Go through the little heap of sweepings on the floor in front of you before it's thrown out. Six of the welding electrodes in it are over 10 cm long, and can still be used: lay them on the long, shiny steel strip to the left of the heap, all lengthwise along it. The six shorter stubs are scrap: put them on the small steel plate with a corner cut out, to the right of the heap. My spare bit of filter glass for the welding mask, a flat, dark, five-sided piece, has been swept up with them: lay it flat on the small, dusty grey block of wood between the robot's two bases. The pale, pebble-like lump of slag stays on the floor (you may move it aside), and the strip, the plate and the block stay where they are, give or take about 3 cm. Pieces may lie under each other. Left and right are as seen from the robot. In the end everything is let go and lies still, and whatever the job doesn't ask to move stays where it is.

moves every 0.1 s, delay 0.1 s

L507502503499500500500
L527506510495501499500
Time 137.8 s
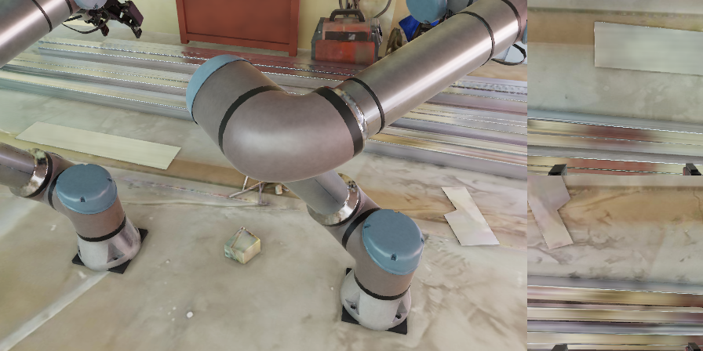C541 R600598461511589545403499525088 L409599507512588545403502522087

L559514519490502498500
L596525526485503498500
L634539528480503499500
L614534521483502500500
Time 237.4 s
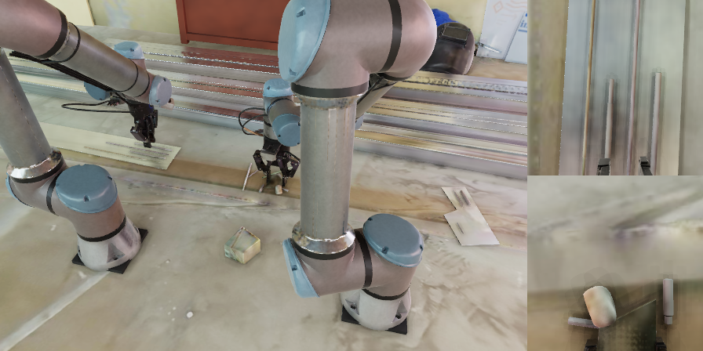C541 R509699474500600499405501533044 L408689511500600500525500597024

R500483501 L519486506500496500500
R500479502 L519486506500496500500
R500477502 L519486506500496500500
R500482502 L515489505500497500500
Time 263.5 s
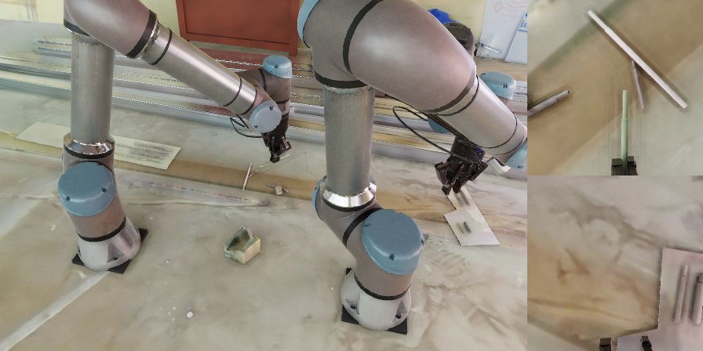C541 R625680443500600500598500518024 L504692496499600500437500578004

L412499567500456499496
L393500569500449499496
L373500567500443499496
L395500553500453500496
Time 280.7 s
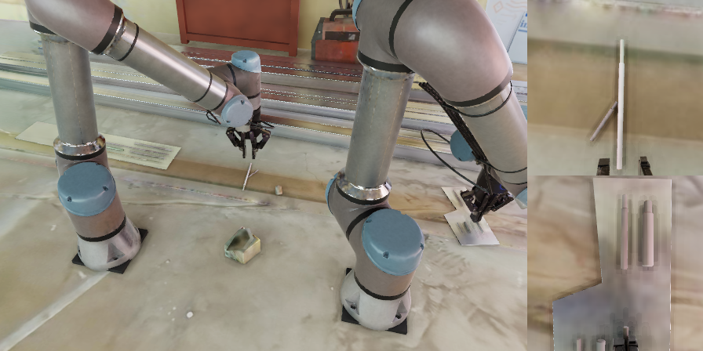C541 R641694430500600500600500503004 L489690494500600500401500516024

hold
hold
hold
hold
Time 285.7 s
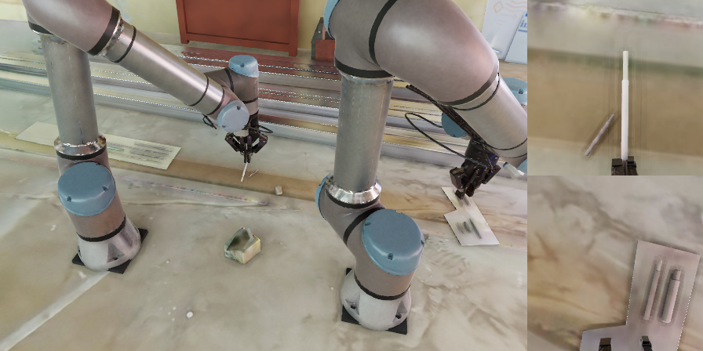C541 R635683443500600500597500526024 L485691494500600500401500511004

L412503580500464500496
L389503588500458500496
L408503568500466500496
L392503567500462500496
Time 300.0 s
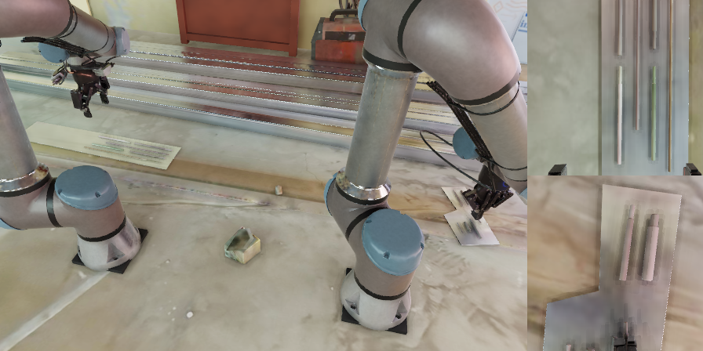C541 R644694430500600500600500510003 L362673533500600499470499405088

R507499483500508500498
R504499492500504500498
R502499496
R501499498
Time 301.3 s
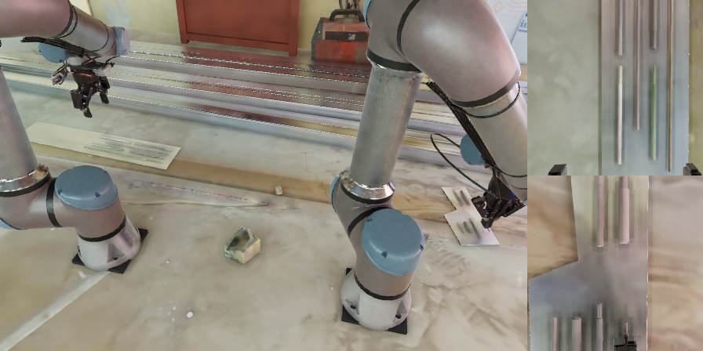C541 R646695426500600500600500502003 L362673533500600499470499405088

R498510500500501500514
R499507500500501500510
R499505500500501500510
R499503500500500500511
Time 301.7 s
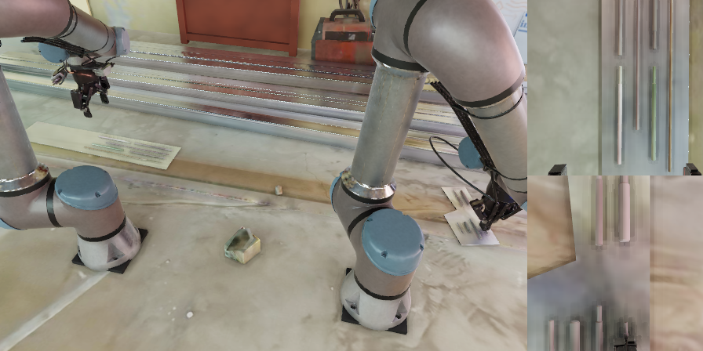C541 R646697426500600500600500501008 L362673533500600499470499405088

R499499500500500500505
R499495500
R499490500
R499485500
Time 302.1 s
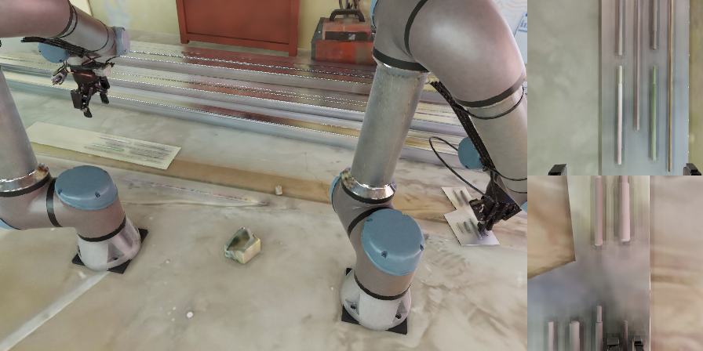C541 R646697425500600500600500501013 L362673533500600499470499405088

R500481500500500500540
R500478500500500500540
R500477500500500500540
R501476500500500500540
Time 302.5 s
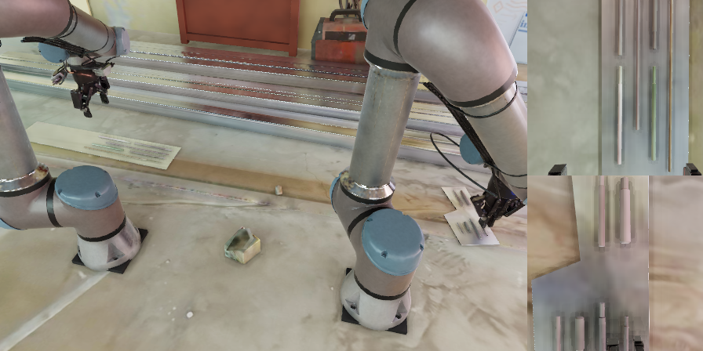C541 R645692425500600500600500501021 L362673533500600499470499405088

R501475500500500500540
R501475500500500500540
R501475500500500500538
R500475500500500500535
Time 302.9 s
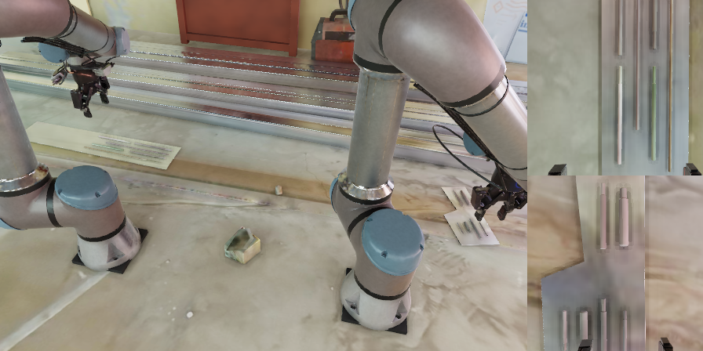C541 R645687425500600500600500501056 L362673533500600499470499405088

R500475500500500500532
R500475500500500500520
R501475500500500500507
R501475501
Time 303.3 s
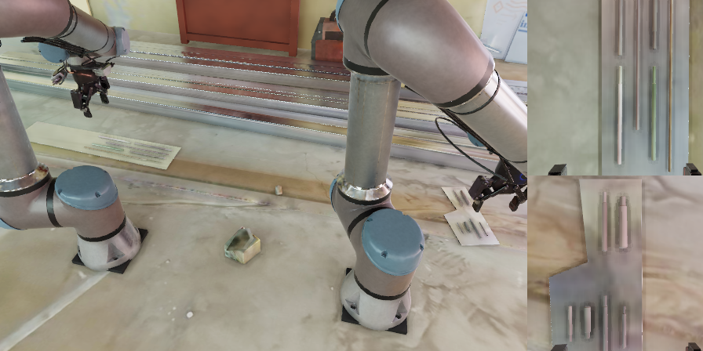C541 R645681425500600500600500501088 L362673533500600499470499405088

R501475501
R501475500
R500481500
R500486500
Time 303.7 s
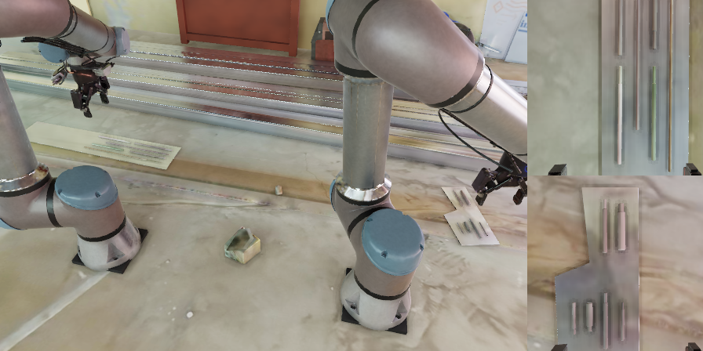C541 R646675425500600500600500501088 L362673533500600499470499405088

R500492500
R500495500
R500497500
R501498500
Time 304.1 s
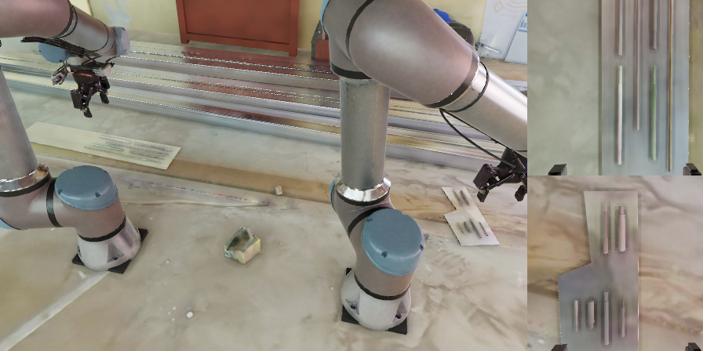C541 R645673425500600500600500501088 L362673533500600499470499405088

R501499500
hold
hold
hold
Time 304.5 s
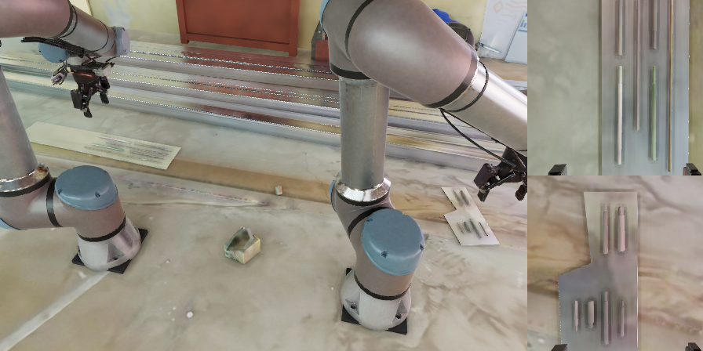C541 R646673425500600500600500501088 L362673533500600499470499405088

hold
hold
hold
hold
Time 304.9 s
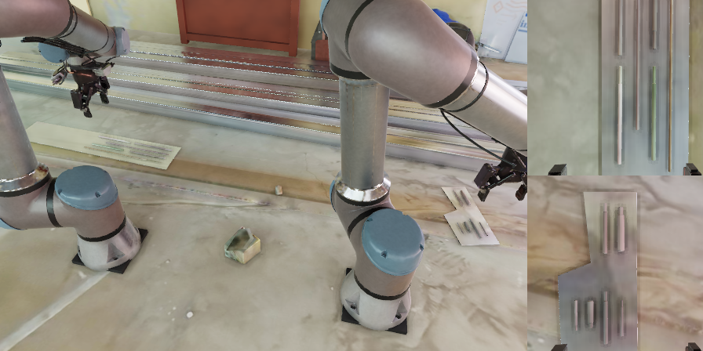C541 R646673425500600500600500501088 L362673533500600499470499405088

hold
hold
hold
hold
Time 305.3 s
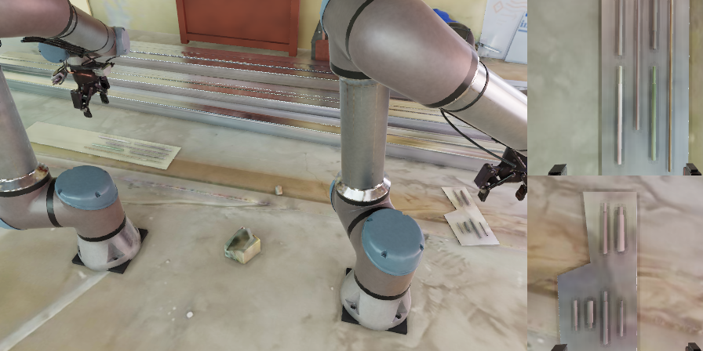C541 R646673425500600500600500501088 L362673533500600499470499405088

hold
hold
hold
hold
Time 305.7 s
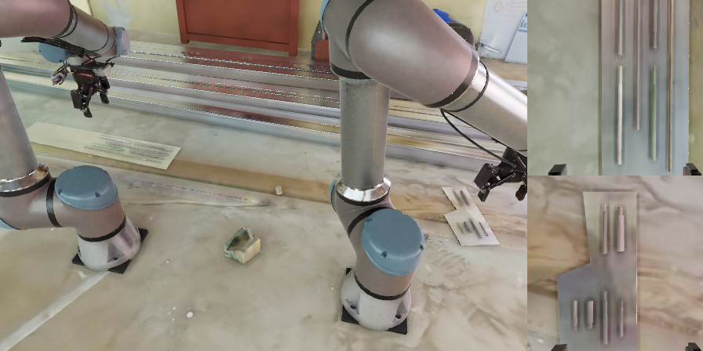C541 R646673425500600500600500501088 L362673533500600499470499405088

done
